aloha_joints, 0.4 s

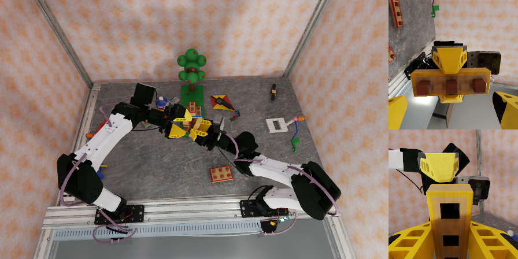R joints 39 70 26 61 -26 13, 235 -22 292, 39 88 25, 92 -38 -10, 31. L joints -23 88 79 -40 71 -45, 240 14 300, -23 -94 -24, 0 -25 97, 92. Camera -175 4 956, 52 -3 -85, -5 -100 0
[-0.398, 1.533, 1.374, -0.707, 1.241, -0.794, 0.99, 0.674, 1.219, 0.445, 1.067, -0.460, 0.226, 0.33]

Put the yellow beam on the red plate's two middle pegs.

[-0.401, 1.539, 1.396, -0.712, 1.214, -0.802, 0.99, 0.674, 1.219, 0.445, 1.067, -0.458, 0.226, 0.00]
